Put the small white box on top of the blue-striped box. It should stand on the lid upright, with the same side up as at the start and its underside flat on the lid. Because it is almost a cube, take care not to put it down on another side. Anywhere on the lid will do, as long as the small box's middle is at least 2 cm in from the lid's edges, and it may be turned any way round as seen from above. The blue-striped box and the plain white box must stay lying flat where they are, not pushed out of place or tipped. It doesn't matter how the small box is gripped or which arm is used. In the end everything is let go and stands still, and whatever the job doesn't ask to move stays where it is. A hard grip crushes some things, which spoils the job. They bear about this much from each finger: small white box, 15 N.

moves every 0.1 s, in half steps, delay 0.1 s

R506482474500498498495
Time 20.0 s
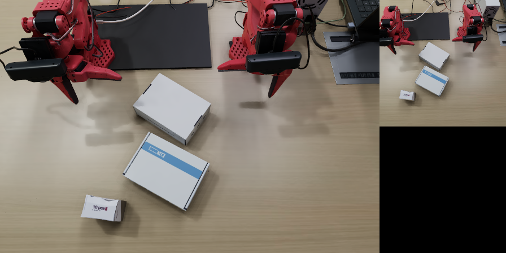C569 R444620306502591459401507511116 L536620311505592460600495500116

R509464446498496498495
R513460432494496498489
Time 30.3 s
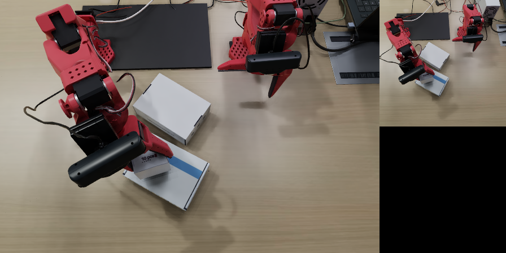C569 R480604270518593467405508470057 L536620311505592460600495500116

R516498500
R514498502498496500500
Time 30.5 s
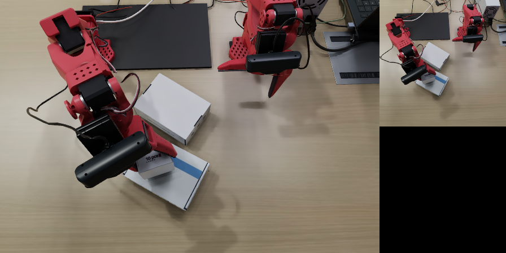C569 R482605270518593468405508468057 L536620311505592460600495500116

R516498502498494500500
R510498500
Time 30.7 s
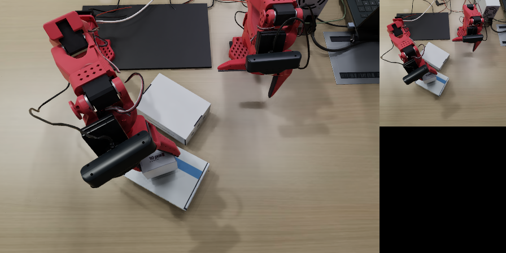C569 R483605271519593468406508467057 L536620311505592460600495500116

R504496500
R500496500
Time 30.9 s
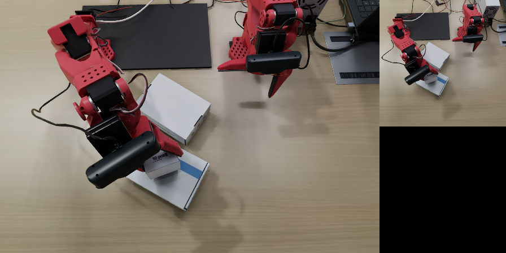C569 R484605270519593468406508466057 L536620311505592460600495500116

hold
hold
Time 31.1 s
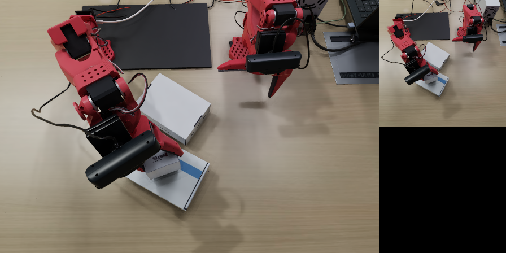C569 R484605270519593468406508466057 L536620311505592460600495500116

R500504502
R500510500
R500514500
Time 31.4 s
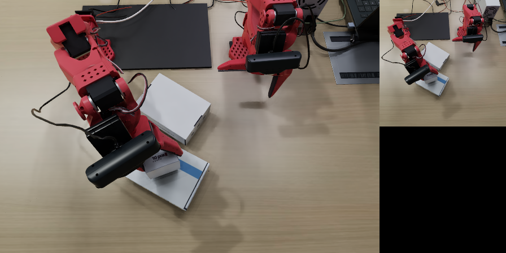C569 R484605271519593468406507466057 L536620311505592460600495500116

R500514500
R498510500
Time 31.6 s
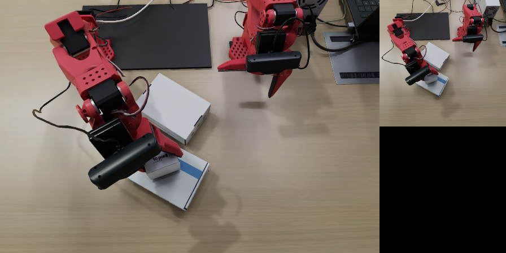C569 R484607271519593468406507466057 L536620311505592460600495500116

R500510502
R500512500
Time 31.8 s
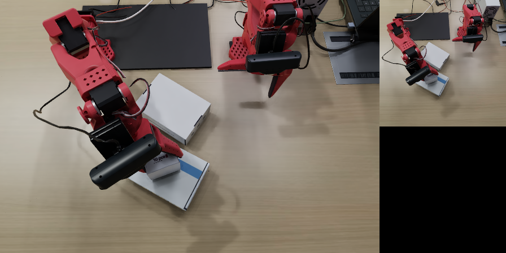C569 R484608271519593468406508466057 L536620311505592460600495500116

R498510500
R500506502
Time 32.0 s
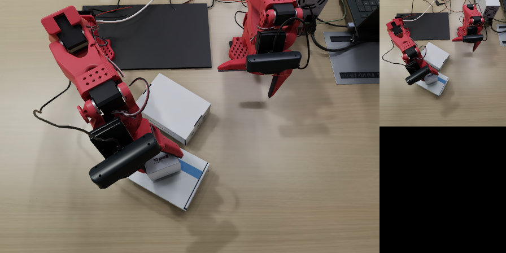C569 R484608270520592467406508466057 L536620311505592460600495500116

R500506502
R498506500
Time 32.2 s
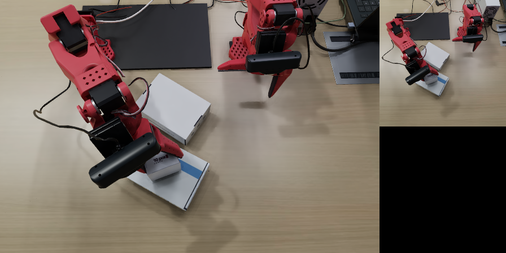C569 R484608270520592466406508466057 L536620311505592460600495500116

R498506500
R500504502
R500504502
R498504500
hold
R496502500502502502519
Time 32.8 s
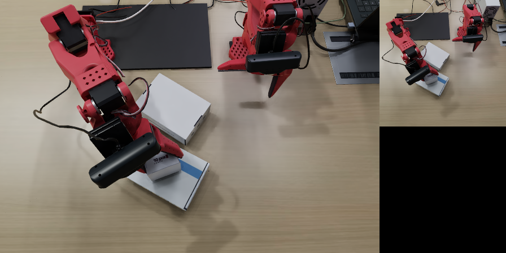C569 R484608270520592466406508466057 L536620311505592460600495500116

R494502498502502502519
R492494496500504500523
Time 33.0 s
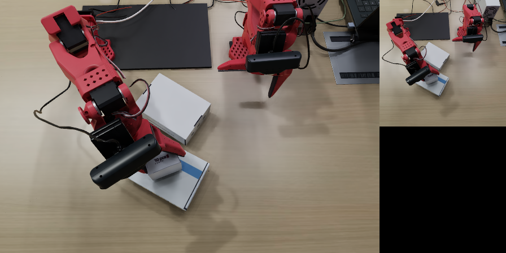C569 R484609271519593468406508466068 L536620311505592460600495500116

R492482494498504498513
R492454498494502496509
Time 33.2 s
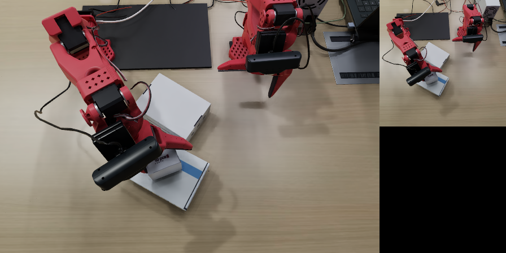C569 R483610271518593469406507466081 L536620311505592460600495500116

R494424498486502492500
R486412514482502488500
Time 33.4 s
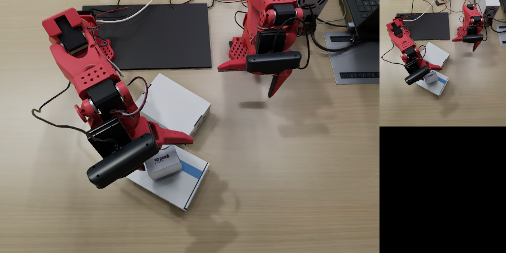C569 R483605272518593469406507466086 L536620311505592460600495500116

R476408530480502488500
R482448524490500494500
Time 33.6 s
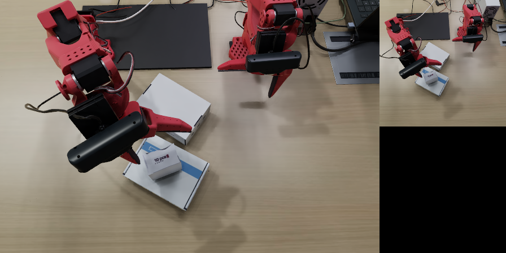C569 R481596273523589462407509466087 L536620311505592460600495500116

R494488506
R496496500
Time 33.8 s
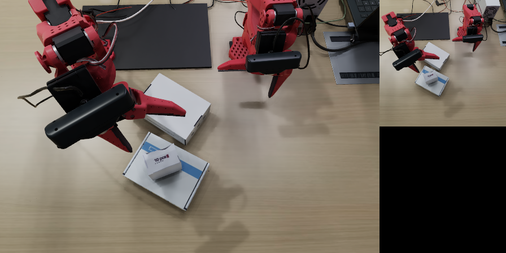C569 R480591275525588459407510465087 L536620311505592460600495500116

R496496500
R496496500
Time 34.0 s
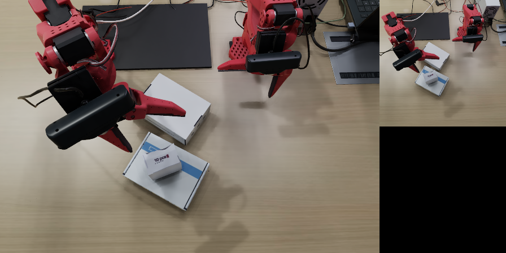C569 R480591275525588459407510465087 L536620311505592460600495500116

R496494500
R498496500
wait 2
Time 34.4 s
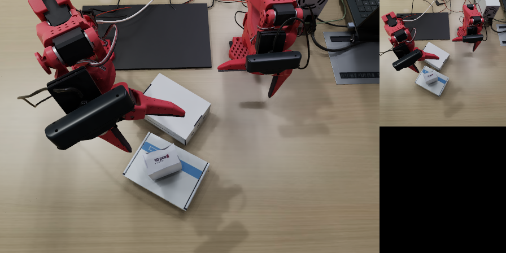C569 R480592275524588459407510465087 L536620311505592460600495500116

hold
hold
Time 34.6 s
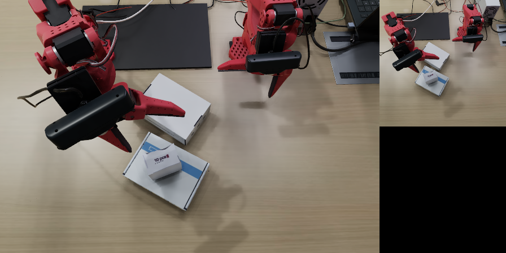C569 R480592275524588459407510465087 L536620311505592460600495500116

hold
hold
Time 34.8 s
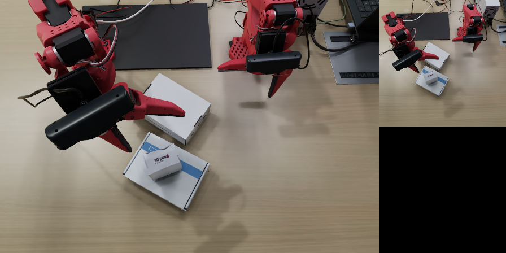C569 R480592275524588460407510465087 L536620311505592460600495500116

hold
hold
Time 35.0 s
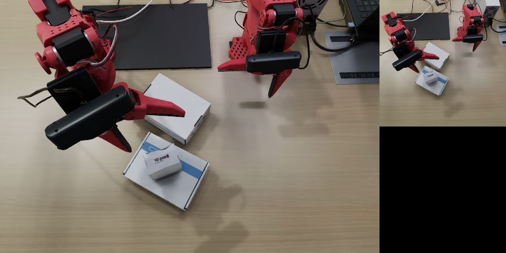C569 R480592275524588460407510465087 L536620311505592460600495500116

hold
hold
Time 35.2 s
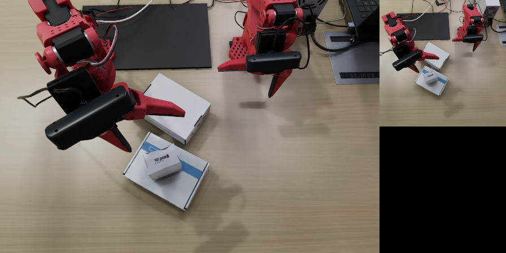C569 R480592275524588460407510465087 L536620311505592460600495500116

hold
hold
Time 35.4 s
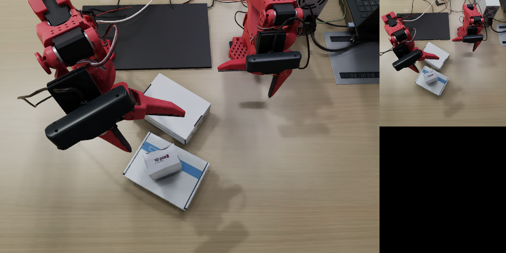C569 R480592275524588460407510465087 L536620311505592460600495500116

done
